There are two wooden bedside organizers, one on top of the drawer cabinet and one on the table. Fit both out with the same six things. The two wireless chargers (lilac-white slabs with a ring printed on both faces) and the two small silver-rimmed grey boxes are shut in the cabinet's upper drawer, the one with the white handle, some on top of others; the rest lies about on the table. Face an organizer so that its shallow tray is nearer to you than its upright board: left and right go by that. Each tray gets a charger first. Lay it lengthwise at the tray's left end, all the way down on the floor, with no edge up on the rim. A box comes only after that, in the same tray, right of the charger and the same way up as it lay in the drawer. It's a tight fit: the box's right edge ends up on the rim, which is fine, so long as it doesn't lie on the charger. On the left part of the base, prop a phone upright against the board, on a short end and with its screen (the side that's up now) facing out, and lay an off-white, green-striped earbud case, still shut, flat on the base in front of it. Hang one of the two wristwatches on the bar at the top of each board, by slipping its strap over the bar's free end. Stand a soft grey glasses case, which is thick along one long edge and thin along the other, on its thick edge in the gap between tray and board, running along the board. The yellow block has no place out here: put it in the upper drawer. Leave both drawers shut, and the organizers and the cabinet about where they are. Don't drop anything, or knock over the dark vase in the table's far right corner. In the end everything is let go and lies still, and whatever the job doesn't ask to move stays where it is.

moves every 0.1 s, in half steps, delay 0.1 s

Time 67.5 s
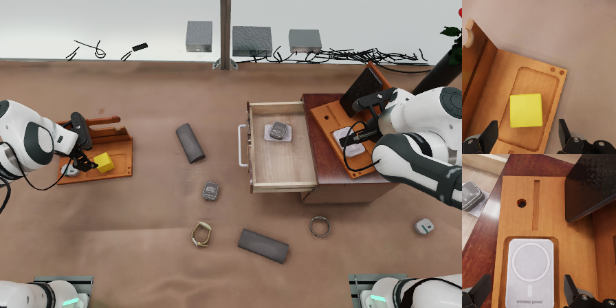C563 R600693361488594531593500537088e632585234 L386730360525596512545500411075e373588266

R506486494 L513522516498494504500
R504492498 L513522516498494504500
R500496500 L512518512498494504500
L510514508498496504500
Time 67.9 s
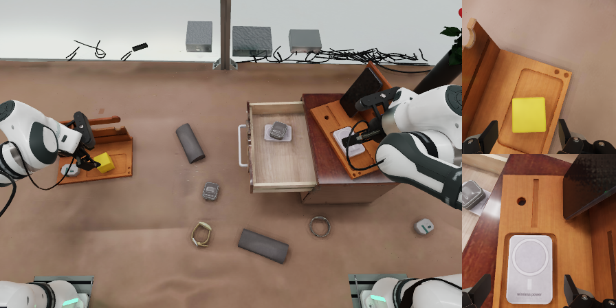C563 R601691360488594531593500536088e633585232 L387732361524596513547500412075e374589269

R498504502 L508510506
R498504502 L506508504
R498504502 L506506504
R498504502 L506506502
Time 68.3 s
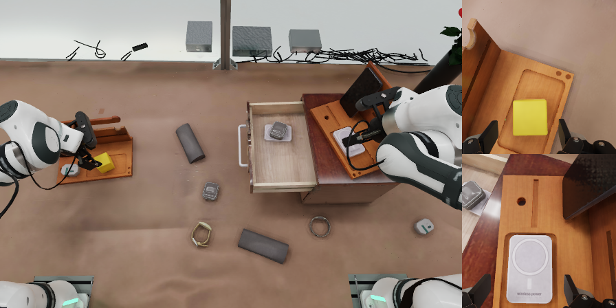C563 R601691360488594531593500536088e633585232 L387733362524596513547500412075e374589270

R498504502 L504506502
R498504502 L502506502
R498504502 L496504502
R498504502 L494502500
